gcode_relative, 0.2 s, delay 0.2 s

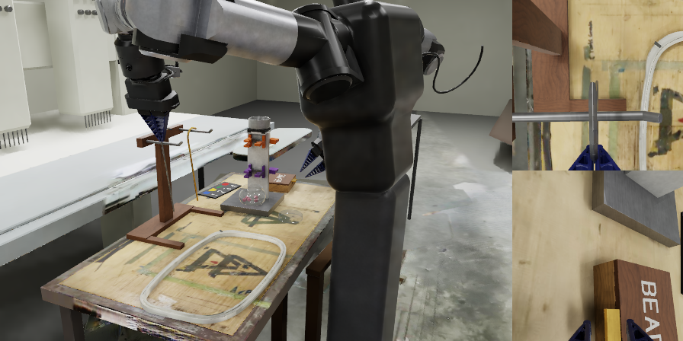R 234 -273 55, 38 75 -54, 69 16 71, 23. L 351 253 263, 5 -34 -94, -99 -15 0, 4. Camera -344 993 497, 49 -82 -30, -86 -52 0

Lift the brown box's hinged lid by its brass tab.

T1 G91 G1 X0.0 Y0.0 Z0.0 A0.0 B0.0 C0.0 S24.0
T2 G91 G1 X3.7 Y0.5 Z-0.9 A0.0 B0.0 C0.0 S0.0
